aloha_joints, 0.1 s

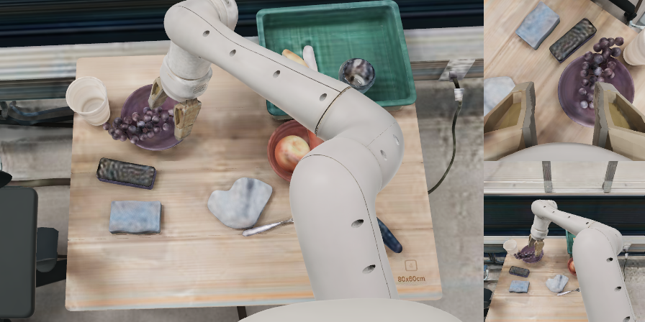R joints 14 55 41 47 -8 84 -80, 650 147 169, -25 34 -91, 84 54 -3, 74. Camera 167 56 1322, 31 -4 -95, -12 -99 0
[0.236, 0.967, 0.713, 0.824, -0.135, 1.462, -1.402, 0.49]

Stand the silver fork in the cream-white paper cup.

[0.228, 0.942, 0.701, 0.845, -0.112, 1.454, -1.406, 0.48]
